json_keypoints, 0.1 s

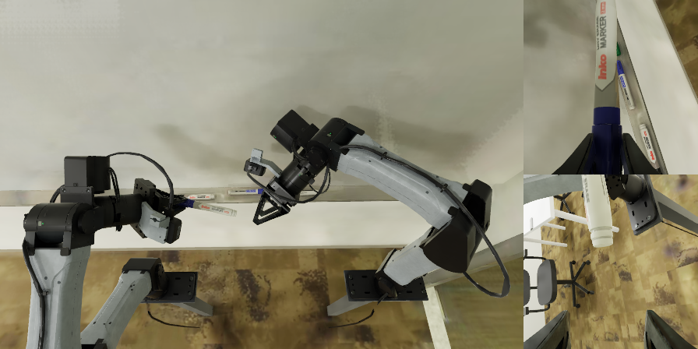R 108 20 253, -49 66 -56, 64 -16 -75, 49. L 127 194 272, 38 -67 -63, -70 24 -67, 18. Camera -131 7 844, 49 2 -87, -1 -100 -2
{"right": {"points": [166.8, -59.5, 320.4, 85.6, 25.5, 278.4, 129.8, 14.6, 227.1]}, "left": {"points": [81.2, 274.7, 347.5, 113.8, 198.3, 258.9, 140.3, 189.4, 284.4]}}

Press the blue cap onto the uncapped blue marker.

{"right": {"points": [166.5, -95.3, 332.6, 95.2, -5.7, 282.8, 142.7, -21.7, 234.5]}, "left": {"points": [83.1, 270.4, 346.0, 119.9, 188.3, 265.9, 133.9, 183.8, 279.5]}}
